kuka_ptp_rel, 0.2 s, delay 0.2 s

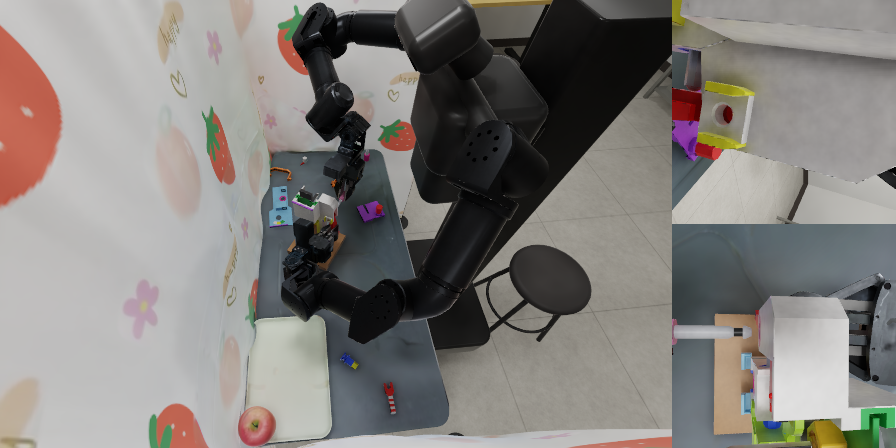R joints -77 -39 102 -131 -124 46 -60, 238 -42 206, 15 22 -97, 84 -54 1, 15. L joints -38 36 -78 -70 38 -20 -78, 278 39 134, -58 -77 -26, -82 55 18, 10. Camera 323 575 956, -5 -56 -83, -100 10 0

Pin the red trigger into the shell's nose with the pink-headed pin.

R: PTP_REL {A1 -0.08, A2 0.18, A3 -0.11, A4 0.27, A5 -0.14, A6 0.09, A7 0.07}
R: GRIP(0.0)
L: GRIP(0.0)
